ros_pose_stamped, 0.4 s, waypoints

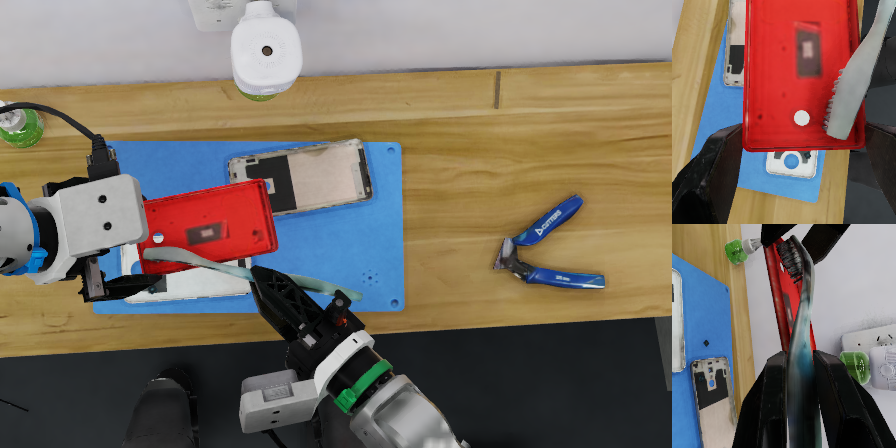R 214 29 190, 68 69 -24, 40 -8 91, 15. L 250 132 180, 14 -60 -79, -97 -23 0, 65. Camera 144 9 864, 18 -6 -98, 1 -100 6
right_pose: {position: {x: 0.2137, y: 0.0293, z: 0.1895}, orientation: {x: 0.420, y: 0.667, z: 0.602, w: 0.131}}
right_gripper: {position: 0.0150}
left_pose: {position: {x: 0.2504, y: 0.1317, z: 0.1798}, orientation: {x: 0.743, y: -0.584, z: 0.256, w: 0.204}}
left_gripper: {position: 0.0648}

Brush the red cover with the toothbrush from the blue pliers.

right_pose: {position: {x: 0.2190, y: -0.0036, z: 0.1820}, orientation: {x: 0.412, y: 0.671, z: 0.605, w: 0.114}}
right_gripper: {position: 0.0000}
left_gripper: {position: 0.0234}
